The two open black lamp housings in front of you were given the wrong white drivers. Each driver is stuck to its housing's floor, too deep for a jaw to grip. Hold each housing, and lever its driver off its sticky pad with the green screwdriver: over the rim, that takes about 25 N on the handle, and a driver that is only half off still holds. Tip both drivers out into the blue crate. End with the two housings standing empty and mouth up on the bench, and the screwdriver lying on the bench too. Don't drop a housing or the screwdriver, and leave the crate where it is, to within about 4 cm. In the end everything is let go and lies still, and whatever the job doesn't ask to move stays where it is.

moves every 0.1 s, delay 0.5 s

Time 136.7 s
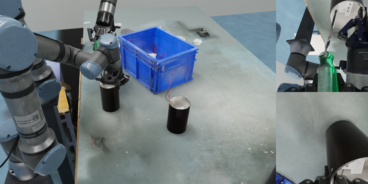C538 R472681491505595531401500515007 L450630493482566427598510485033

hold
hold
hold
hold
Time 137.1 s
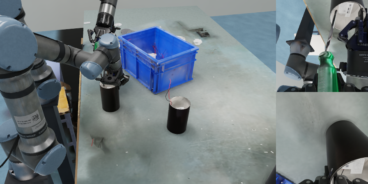C538 R472681491505595531401500515007 L450631493482566427598511485033

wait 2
L501503500
L503506501501500501490
L503513501
L503518500
L501522500
L499523500500501499490
L494521501499501496490
L490518502499501493490
L485514503498500489490
L481510503498500486490
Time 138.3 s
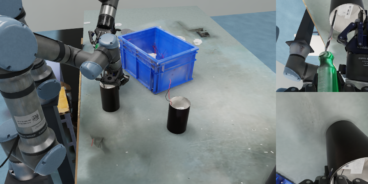C538 R472681491505595531401500515007 L451634493482566428598511486033

L482507503498500486490
L483505503498500487490
L486504502498500488490
L488503502499500490490
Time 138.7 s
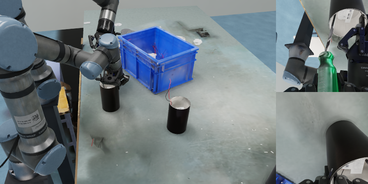C538 R472681491505595531401500515007 L450638493483567427598509485033

L489502502499500491490
R500502499 L489502502499500492490
R500502498 L489501502499500492490
R500502498 L489501501499500493490
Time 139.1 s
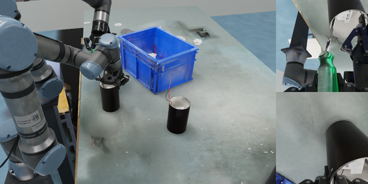C538 R472681491505595531401500515007 L446640494490567426599498485033

R500502498 L489500501499500493490
R501502498 L490501501499500493490
R501502498 L490501501499500493490
R501502498 L490501502499500493490
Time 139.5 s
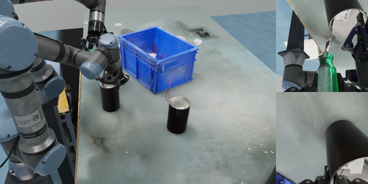C538 R472680491505595531401500515008 L443641495496566425598490485033

R501502498 L491500502499500494490
R500502498 L492499501500500495490
R500501498 L498489500500500501490
R500501498 L504480499501500506490
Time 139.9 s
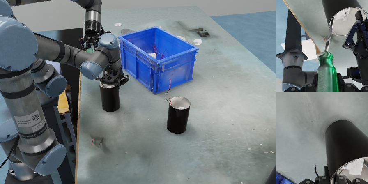C538 R471680491505595531401500515007 L441640495501566425597483486033

R500501498 L511468499502500512490
R500501498 L517458500503501516490
R500501498 L521449502503501517490
R500501498 L524443503503501518490
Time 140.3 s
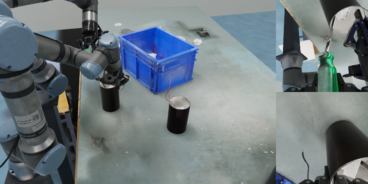C538 R472681491505595531401500515007 L439640495504565424597478486033

R500501498 L523447504503500516490
R500501498 L520453504502500513490
R500501498 L514468503502500509490
R500501498 L509480502501500506490
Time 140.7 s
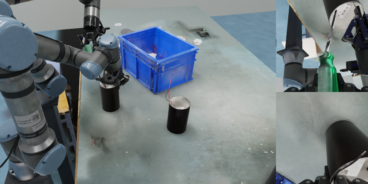C538 R472681491505595531401500515007 L441634495498566425598486485033

R500501498 L505489501501500503490
R500501498 L502495501
R500501498 L501497500
R500501498
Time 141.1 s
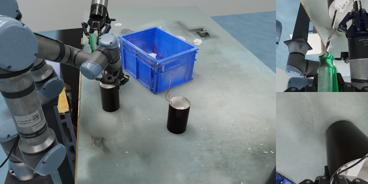C538 R472681491505595531401500515007 L447621496489567426599500485033

R500501498
R500501498
R500501498
R500501498
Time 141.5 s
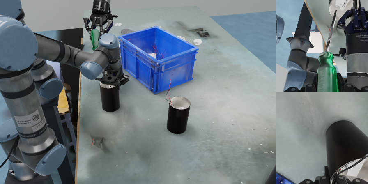C538 R472681491505595531401500515007 L448617496486567427599504485033

R500501498
R500501498
R500501498
R500496498 L498499507
R500491498499499500493 L497498514
R501472499499493499493 L494495531500498500490
R502454501499487498493 L492492546500497500490
R505429504498476496493 L491491558500493500490
R506411506497467494493 L490491566500490500490
R508398507496459489493 L492493560500488500490
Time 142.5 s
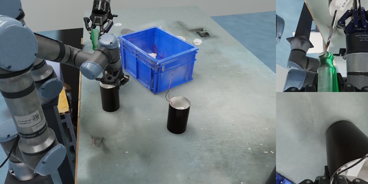C538 R471681491505595530401500515007 L448617497486567427599504485033

R509390508495453485493 L494496551500488500490
R517390515496451479493 L496497535500491500490
R524393521496450474493 L498499522500494500490
R536401533499451469493 L499499512500497500490
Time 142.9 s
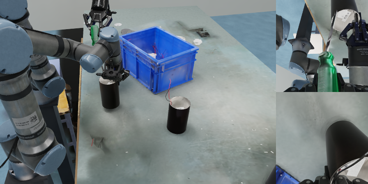C538 R472669491503596529400502502007 L446615508489567427599504489033

R546409543501453466493 L500500506
R555420552505456462493 L500500503
R561430558508459458493
R564446561513463454493
